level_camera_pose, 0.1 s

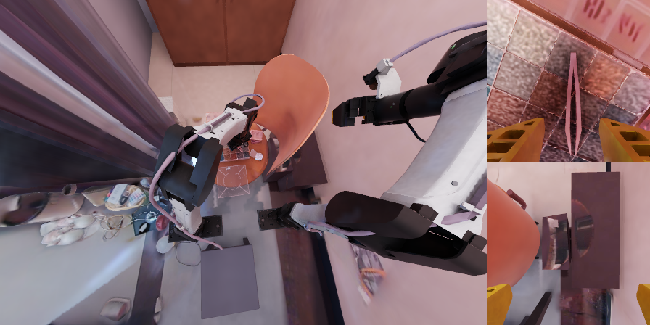R 335 318 253, -6 89 45, 99 1 12, 94. L 0 586 289, -7 99 13, 80 -2 60, 41. Camera 631, 5 95 31, 100 -6 0
R584580313494589545599501512094 L500646322493599513580498560041

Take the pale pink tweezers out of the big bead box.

L500649323493599513580498560040
